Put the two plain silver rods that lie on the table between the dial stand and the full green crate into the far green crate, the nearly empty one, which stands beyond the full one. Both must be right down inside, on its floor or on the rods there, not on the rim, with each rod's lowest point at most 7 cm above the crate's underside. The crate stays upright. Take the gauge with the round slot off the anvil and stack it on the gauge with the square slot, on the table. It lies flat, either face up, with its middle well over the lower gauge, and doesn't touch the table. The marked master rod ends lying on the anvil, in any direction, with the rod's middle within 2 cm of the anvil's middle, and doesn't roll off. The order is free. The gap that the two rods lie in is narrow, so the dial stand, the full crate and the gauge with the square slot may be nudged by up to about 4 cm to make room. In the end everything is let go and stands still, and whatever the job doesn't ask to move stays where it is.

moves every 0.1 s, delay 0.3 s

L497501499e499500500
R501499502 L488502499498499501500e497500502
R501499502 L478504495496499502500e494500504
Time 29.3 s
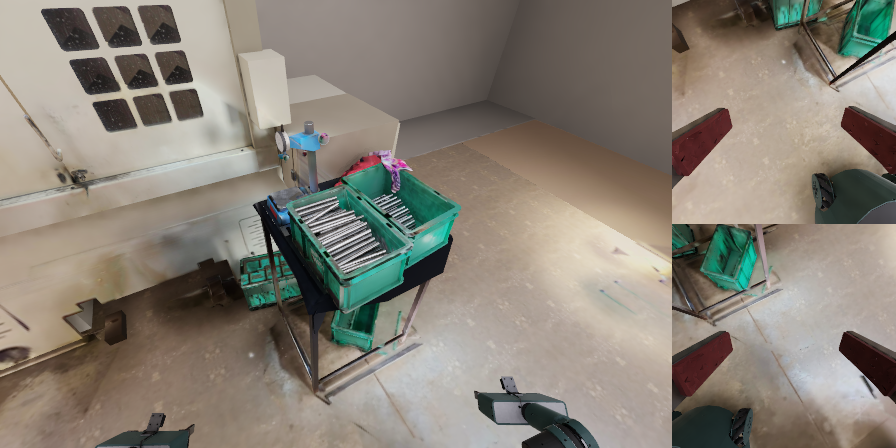C542 R602712314503587550600498498086e606638205 L398718297502586550600498501086e391636190 E500542

L468506492495498503500e492499503
L459506489493498503500e489499505
L453505487492498502500e486498506
L449503486492498501500e484498506
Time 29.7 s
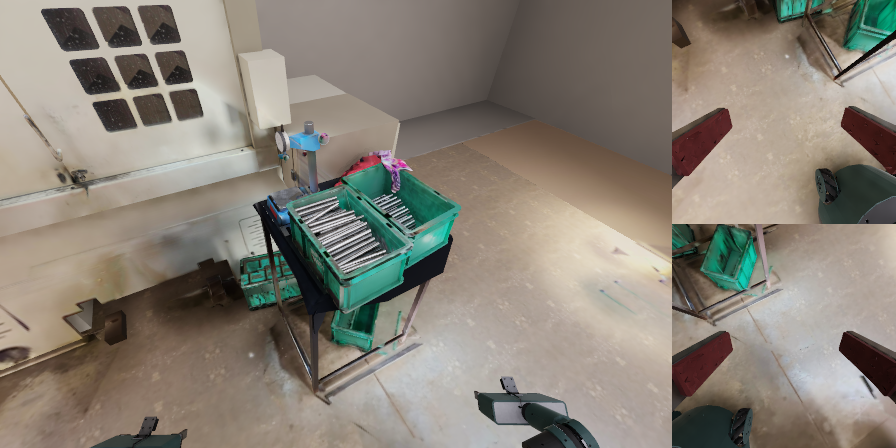C542 R602712314503587550600498498086e606638205 L388720294498590544600501502086e387635191 E500542

L447499484491498501500e482497507
L447494484492498500500e481496508
L448488486493499498500e481495508
L452483488494500496500e479495509
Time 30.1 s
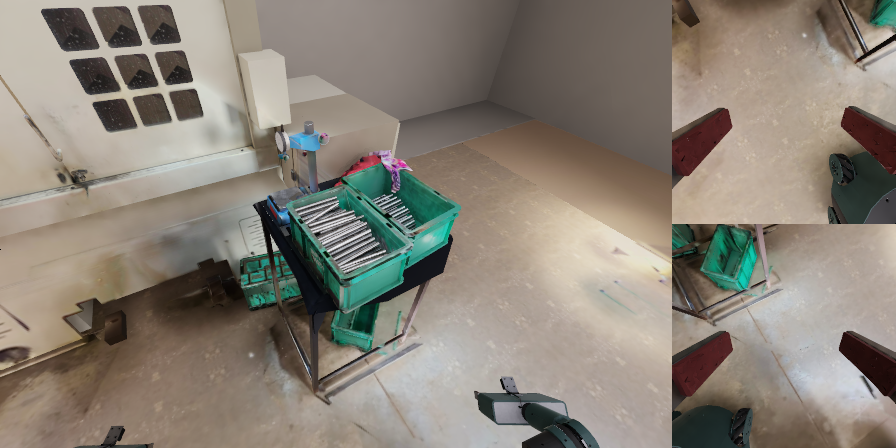C542 R602712314503587550600498498086e606638205 L369721287496594533600503503086e382634192 E500542

L455477492497500495500e479493509
L459470496500501493500e479493509
L465464501502503492500e479492509
L471458506505505492500e479492510
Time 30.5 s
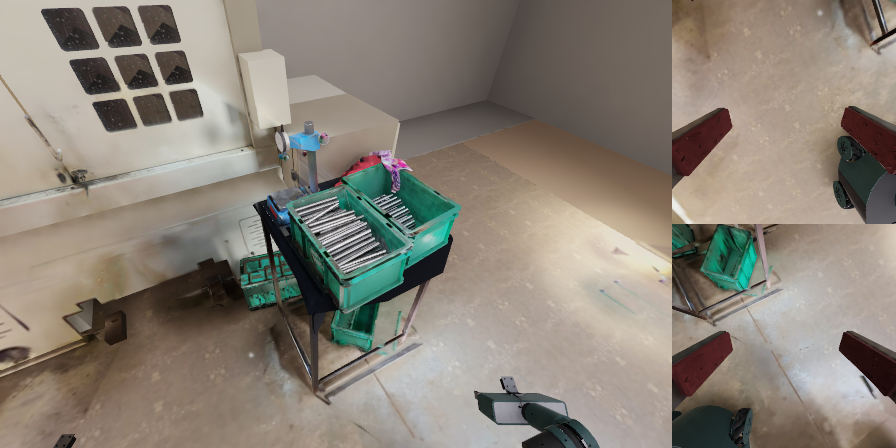C542 R602712314503587550600498498086e606638205 L348715281501597525600499501086e373631195 E500542

L475452510509506492500e481491509
L479447514511507492500e482491510
L483443516513509492500e482491511
L486439518516510494500e483491509
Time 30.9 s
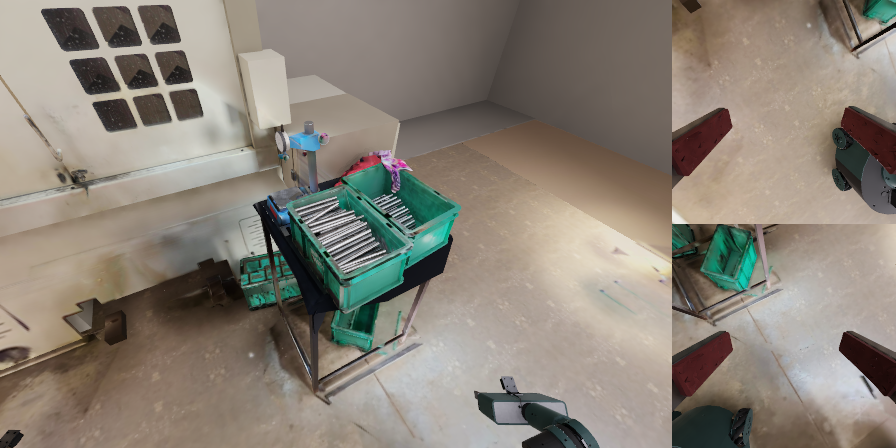C542 R602712314503587550600498498086e606638205 L335697282515594531599487492086e364628199 E500542

L490437517518511496500e485491508
L493436515518512497500e487492508
L495438513518512498500e487492508
L497442510518511499500e489493507
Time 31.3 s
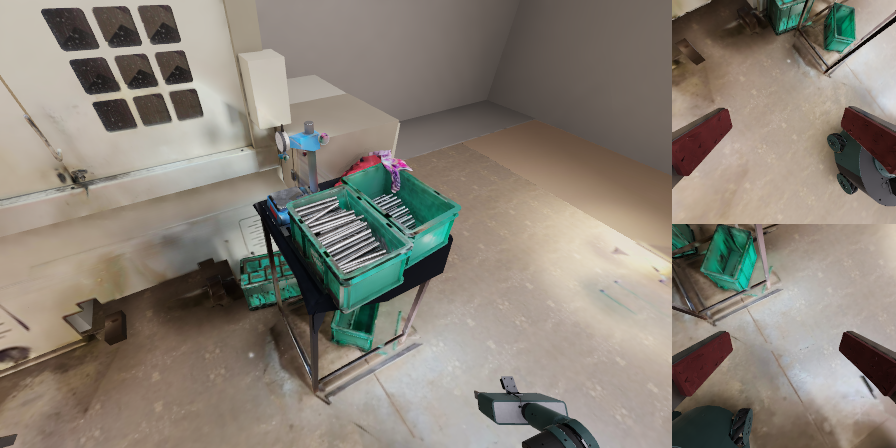C542 R602712314503587550600498498086e606638205 L329671289530583547594482471086e357624202 E500542

L499448507516509500500e492494506
L499454505515508501500e493495505
L500463503512507502500e494496504
L500473501508505501500e496497504
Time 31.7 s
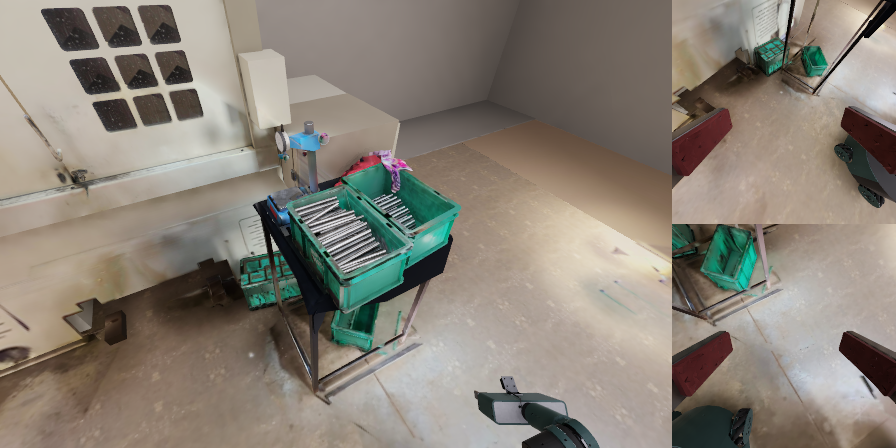C542 R602712314503587550600498498086e606638205 L328646293541568561587491452086e352620204 E500542

L500484501505503500500e498498503
L500494501e500500502
hold
hold
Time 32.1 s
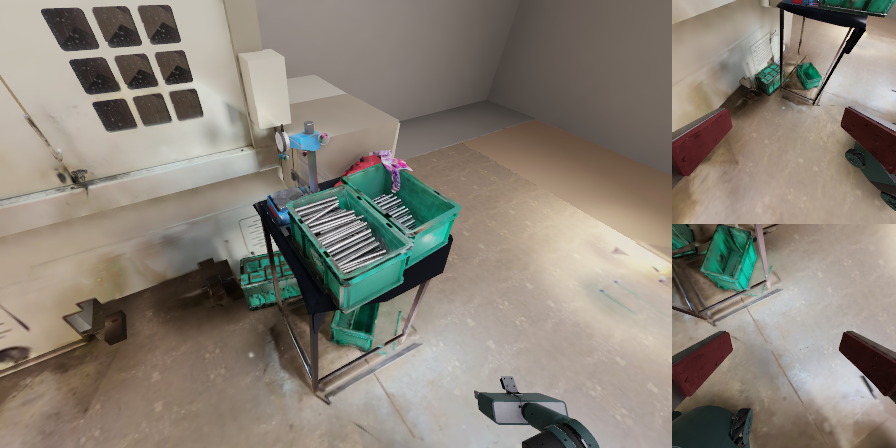C542 R602712314503587550600498498086e606638205 L328635293545561566583500444086e350619206 E500542

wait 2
B505498495
B509496490
B514494486
B516492485
